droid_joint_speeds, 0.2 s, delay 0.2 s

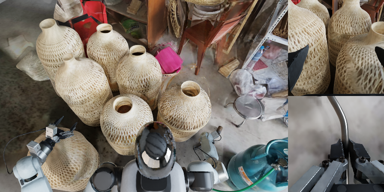R joints -49 59 14 49 83 -8 42, 406 -593 25, 23 -48 -85, -90 -43 0, 10. L joints 121 -55 -122 -120 -67 35 55, 296 461 725, 90 -34 -26, -35 -94 0, 92. Camera -103 31 1614, 53 1 -85, 1 -100 -1

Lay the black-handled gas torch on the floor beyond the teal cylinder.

[0.03, -0.13, -0.01, -0.19, -0.02, -0.12, -0.30, 1.00, 0.00, 0.00, 0.00, 0.00, 0.00, 0.00, 0.00, 0.00]
